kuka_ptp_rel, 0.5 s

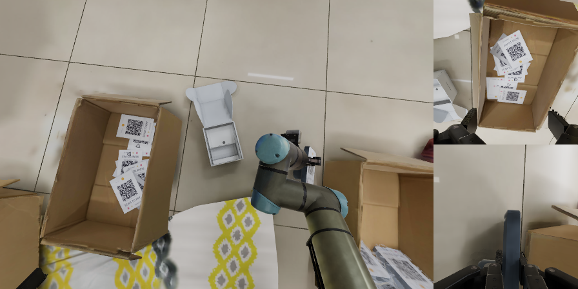R joints 77 -61 107 -141 -132 -188, 573 -384 80, -7 -67 -74, -7 -74 67, 21. L joints 73 -126 112 -103 -82 -15, 374 276 420, 46 1 -89, -1 100 0, 88. Camera 548 -55 711, 14 1 -99, 2 -100 -1

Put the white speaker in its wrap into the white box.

R: PTP_REL {A1 0.56, A2 -2.81, A3 -1.36, A4 4.48, A5 0.06, A6 0.59}
R: GRIP(0.0)
